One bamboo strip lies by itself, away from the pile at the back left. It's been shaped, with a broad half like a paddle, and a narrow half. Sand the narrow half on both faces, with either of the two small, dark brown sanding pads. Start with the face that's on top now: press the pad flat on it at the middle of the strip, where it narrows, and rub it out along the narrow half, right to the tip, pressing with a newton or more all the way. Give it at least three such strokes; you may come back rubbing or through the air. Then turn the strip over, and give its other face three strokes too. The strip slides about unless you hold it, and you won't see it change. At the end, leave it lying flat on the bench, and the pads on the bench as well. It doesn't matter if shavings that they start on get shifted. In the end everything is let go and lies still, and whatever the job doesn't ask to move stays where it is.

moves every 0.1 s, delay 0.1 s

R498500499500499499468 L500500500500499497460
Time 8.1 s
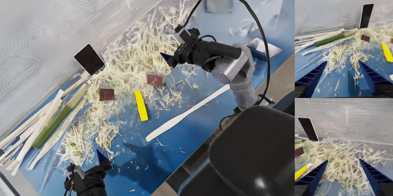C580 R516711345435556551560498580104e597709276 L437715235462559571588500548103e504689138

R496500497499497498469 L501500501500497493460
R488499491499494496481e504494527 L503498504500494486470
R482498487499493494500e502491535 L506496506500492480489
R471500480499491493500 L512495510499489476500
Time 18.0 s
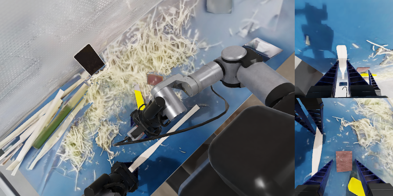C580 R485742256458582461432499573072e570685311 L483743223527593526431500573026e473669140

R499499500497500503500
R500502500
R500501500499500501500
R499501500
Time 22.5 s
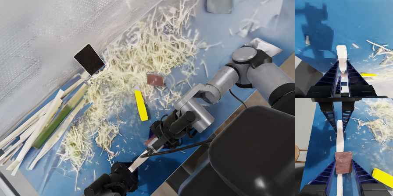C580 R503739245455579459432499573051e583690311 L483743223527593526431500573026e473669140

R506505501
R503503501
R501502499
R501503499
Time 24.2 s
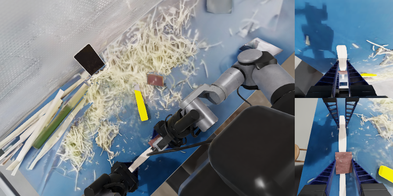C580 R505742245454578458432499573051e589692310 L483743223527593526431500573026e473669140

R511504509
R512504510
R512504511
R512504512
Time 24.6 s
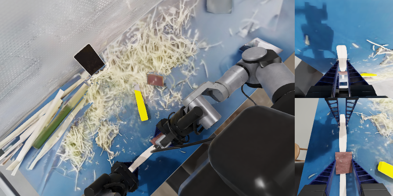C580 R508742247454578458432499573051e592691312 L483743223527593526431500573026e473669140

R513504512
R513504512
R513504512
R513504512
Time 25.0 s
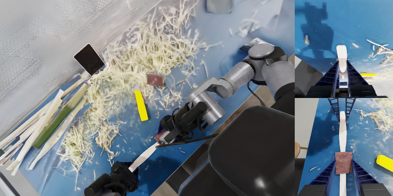C580 R512742250454578458431499573051e597689314 L483743223527593526431500573026e473669140

R512504512
R512504512
R513504512
R513504512
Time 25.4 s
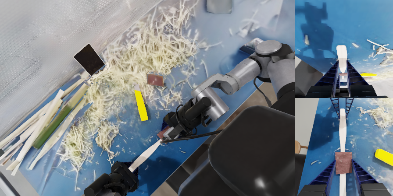C580 R515742254454578458431499573051e602686316 L483743223527593526431500573026e473669140

R513503512
R513503512
R512504512
R512504512
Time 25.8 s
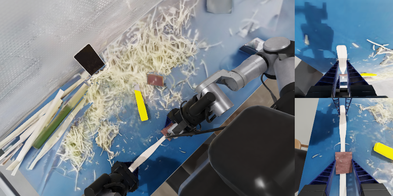C580 R519742257454578458431499573051e607683318 L483743223527593526431500573026e473669140

R512504512
R513503512
R513503512
R513504512e515494500
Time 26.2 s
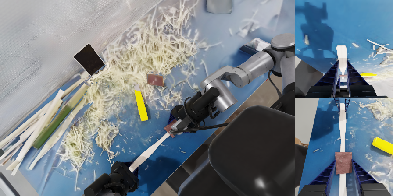C580 R523742260454578458431499573051e611680319 L483743223527593526431500573026e473669140

R512503512e515494499
R512503512
R512503512
R512503512
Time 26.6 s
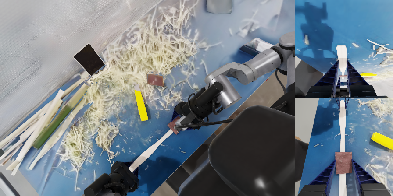C580 R526742264454578458431499573051e616677319 L483743223527593526431500573026e473669140

R513503512
R513503511
R512503511
R512503511
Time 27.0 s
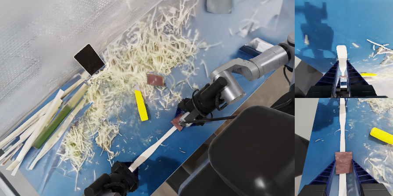C580 R530742267454578458431499573051e621673320 L483743223527593526431500573026e473669140

R512503512
R512503512
R512503512
R512503512
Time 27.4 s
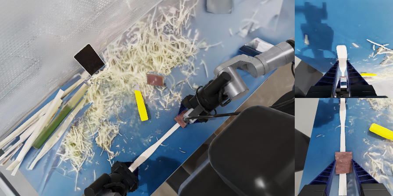C580 R534742270454578458431499573051e625668320 L483743223527593526431500573026e473669140

R512503512
R512503512
R512503512
R511503512
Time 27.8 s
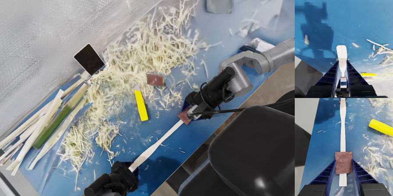C580 R538742274454578458431499573051e628663321 L483743223527593526431500573026e473669140

R511503512
R512503513
R512503513
R512503513
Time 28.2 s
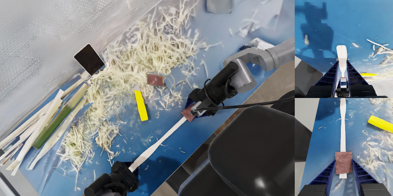C580 R541742277454578458431499573051e631659321 L483743223527593526431500573026e473669140

R512503513
R512503513
R511503512
R510503512
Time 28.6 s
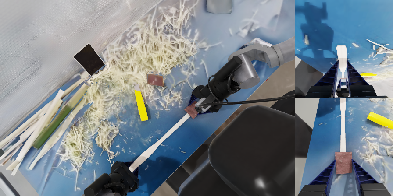C580 R545742280454578458431499573051e633654320 L483743223527593526431500573026e473669140

R510503511
R507503508
R504503506
R503503505
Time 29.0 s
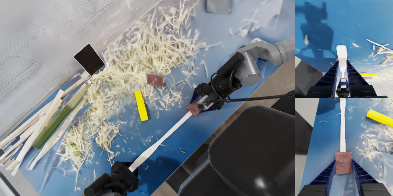C580 R547742282454578458431499573051e634651320 L483743223527593526431500573026e473669140

R503503504
R503503504
R503503504
R503503504
R503503504
R503499504
R504495505
R496492497
R486489487
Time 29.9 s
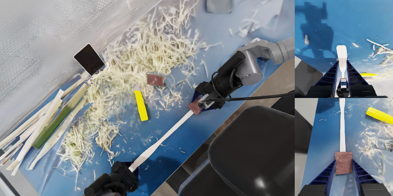C580 R548742284455579459432500574051e634651320 L483743223527593526431500573026e473669140

R468490471
R458494462
R448494451
R446496448
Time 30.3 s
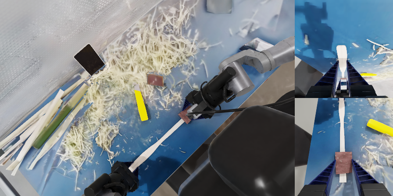C580 R535740272455580459433500574051e624665321 L483743223527593526431500573026e473669140

R446497447
R448501451e433551474
R458503460e446537473
R466504468
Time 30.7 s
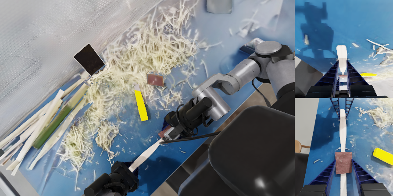C580 R514740252455579459432499573051e599688314 L483743223527593526431500573026e473669140

R480505482
R490505491
R496505498
R498503499
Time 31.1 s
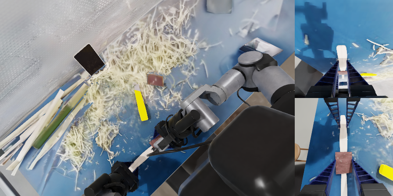C580 R506742244455579458432499573051e589693309 L483743223527593526431500573026e473669140

R500503501
R500504501
R500504501
R501504501
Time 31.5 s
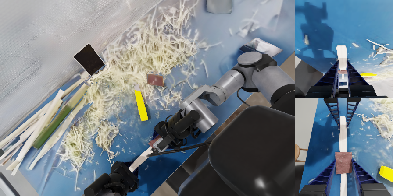C580 R506742244454578458432499573051e589694308 L483743223527593526431500573026e473669140

R501504502
R501503502
R501503501
R501503501
R501503502
R502503502
R503503503
R505503505
R508503507
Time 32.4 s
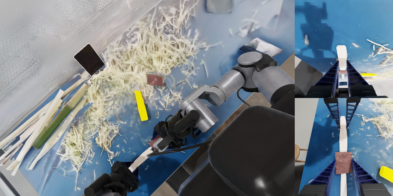C580 R506742244454578458432499573051e589693309 L483743223527593526431500573026e473669140

R510504510
R511504511
R512504512
R512503512
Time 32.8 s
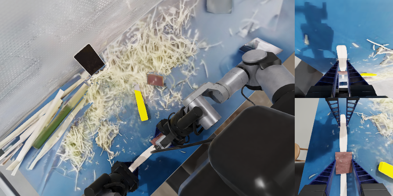C580 R508742247454578458431499573051e593692310 L483743223527593526431500573026e473669140

R512503512
R512504512
R512504511
R512503512
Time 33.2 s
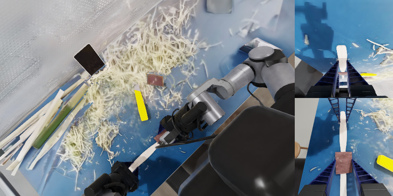C580 R512742250454578458431499573051e598690312 L483743223527593526431500573026e473669140

R513503512
R512504512
R512504511
R512503512
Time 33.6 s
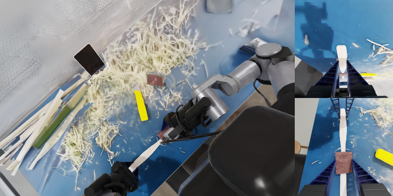C580 R515742253454578458431499573051e602688314 L483743223527593526431500573026e473669140

R513503512
R512503512
R512503512
R512503512
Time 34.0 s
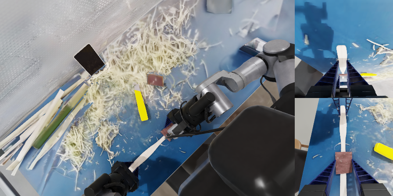C580 R519742257454578458431499573051e607685316 L483743223527593526431500573026e473669140

R512503511
R512503511
R512503512
R512503512e515494500
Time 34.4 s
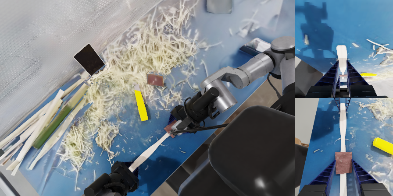C580 R523742260454578458431499573051e612682317 L483743224527593526431500573026e473669140

R512503512e515494499
R512503512
R512503512
R512503511
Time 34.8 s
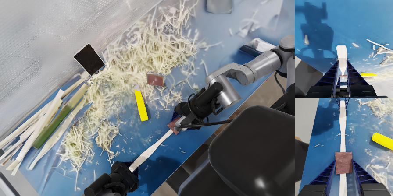C580 R526742264454578458431499573051e617679318 L483743224527593526431500573026e473669140

R512503511
R513503512
R513503512
R512503512
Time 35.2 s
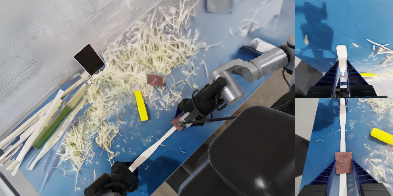C580 R530742267454578458431499573051e621675318 L483743224527593526431500573026e473669140

R512503511
R512503512
R512503512
R512503512
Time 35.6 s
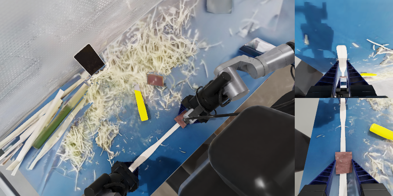C580 R534742270454578458431499573051e625670319 L483743224527593526431500573026e473669140

R512503512
R512503512
R511503512
R511503513
